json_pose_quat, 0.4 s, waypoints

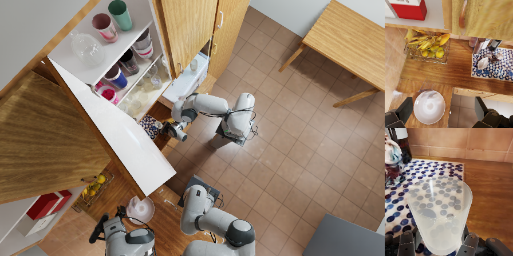R 571 -65 42, 84 -2 -54, -2 -100 0, 57. L 350 519 780, 50 2 -87, 1 -100 -1, 89. Camera 126 84 1785, 9 -16 -98, -88 -48 0
{"right": {"position": [0.571, -0.065, 0.042], "rotation": [0.007, 0.877, -0.009, 0.481], "gripper": 0.057}, "left": {"position": [0.350, 0.519, 0.780], "rotation": [0.008, -0.966, -0.003, -0.259], "gripper": 0.089}}

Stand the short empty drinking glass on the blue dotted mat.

{"right": {"position": [0.578, -0.058, 0.024], "rotation": [0.006, 0.873, -0.011, 0.487], "gripper": 0.017}}
